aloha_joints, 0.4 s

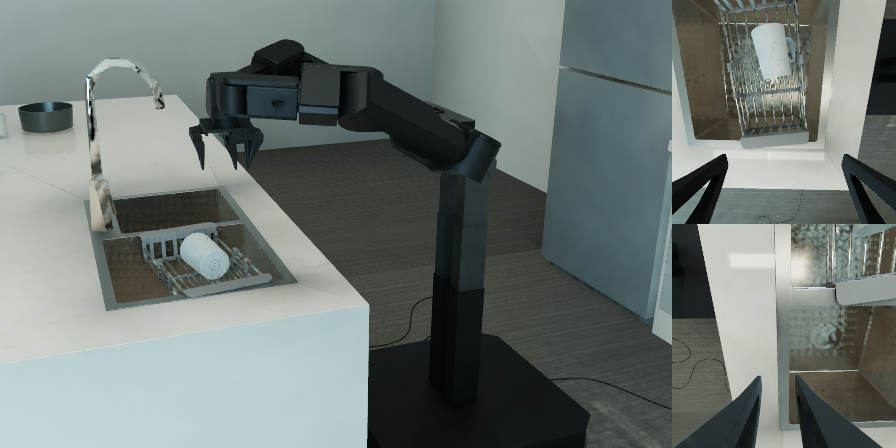R joints -118 43 119 -89 -101 50 74, 546 -217 138, 0 7 -100, 100 0 0, 29. L joints 118 -17 -124 44 134 -70 -89, 664 136 250, 1 -18 -98, -100 -1 -1, 99. Torso joints 164. Base. Camera 1017 1756 706, -33 -88 -34, -94 35 0
[2.060, -0.305, -2.162, 0.764, 2.344, -1.220, -1.555, 0.99, -2.067, 0.749, 2.078, -1.547, -1.768, 0.877, 1.290, 0.29, 0.164, 0.000, 0.000, 0.000]

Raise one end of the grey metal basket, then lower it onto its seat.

[2.060, -0.305, -2.163, 0.764, 2.344, -1.220, -1.555, 0.99, -2.067, 0.749, 2.078, -1.547, -1.768, 0.878, 1.290, 0.30, 0.164, 0.020, -0.004, -0.002]
